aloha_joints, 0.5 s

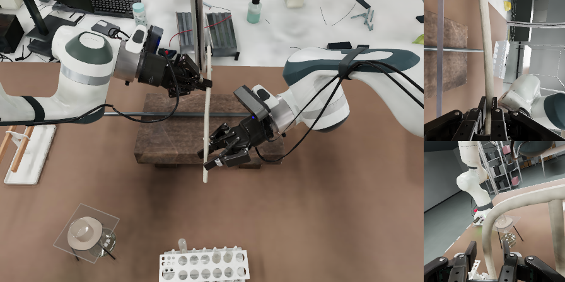R joints 6 15 26 -120 76 108 -112, 363 -28 291, -45 85 -28, 88 35 -33, 42. L joints -10 22 -29 -102 -78 137 19, 544 -24 357, 1 -93 -36, 6 -36 93, 11. Camera -11 -29 932, 55 -2 -83, 1 -100 2
[-0.178, 0.388, -0.498, -1.777, -1.365, 2.395, 0.334, 0.12, 0.110, 0.258, 0.460, -2.098, 1.319, 1.885, -1.958, 0.48]

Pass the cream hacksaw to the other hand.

[-0.178, 0.385, -0.496, -1.778, -1.365, 2.392, 0.334, 0.00, 0.038, 0.241, 0.396, -2.054, 1.302, 1.802, -1.715, 0.47]
